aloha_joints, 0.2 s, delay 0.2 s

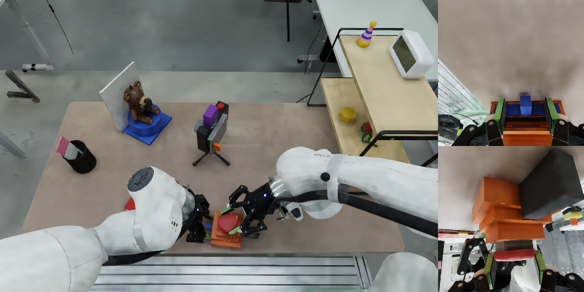R joints 70 -19 -34 -158 70 134 50, 236 -39 89, -31 76 -57, -93 -37 0, 55. L joints -2 -16 -54 -154 -66 150 -81, 241 20 18, -6 -42 -90, 99 -14 0, 55. Camera -2 3 879, 53 -2 -85, 0 -100 2
[-0.029, -0.275, -0.940, -2.689, -1.159, 2.621, -1.414, 0.64, 1.224, -0.331, -0.590, -2.759, 1.222, 2.337, 0.870, 0.64]

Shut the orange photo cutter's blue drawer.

[-0.027, -0.271, -0.943, -2.686, -1.158, 2.624, -1.415, 0.64, 1.224, -0.331, -0.590, -2.759, 1.222, 2.338, 0.870, 0.94]
